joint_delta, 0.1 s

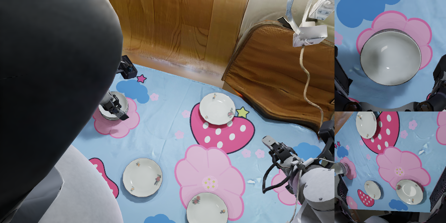R joints -60 -59 80 -106 -33 30 86, 463 -191 221, 37 46 -81, 0 -87 -50, 121. L joints 96 -61 -81 -117 64 8 -74, 328 265 63, 34 -7 -94, -20 -98 0, 121. Camera 116 -173 950, 30 31 -90, 71 -70 0

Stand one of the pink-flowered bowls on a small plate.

L501507514515495505522500
